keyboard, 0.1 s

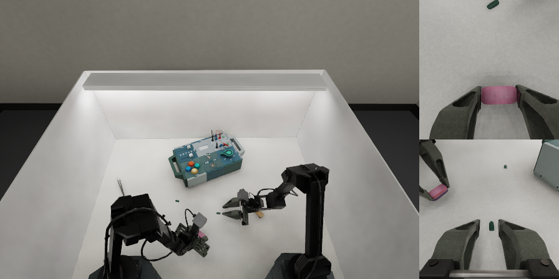R 80 927 404, -86 50 6, 8 3 100, 23. L -31 941 303, 35 82 45, 80 -1 -61, 36. Camera 975, 1 74 67, 100 -1 0

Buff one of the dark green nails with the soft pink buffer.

R> f1 w1 L> d3 w8 e4 x36
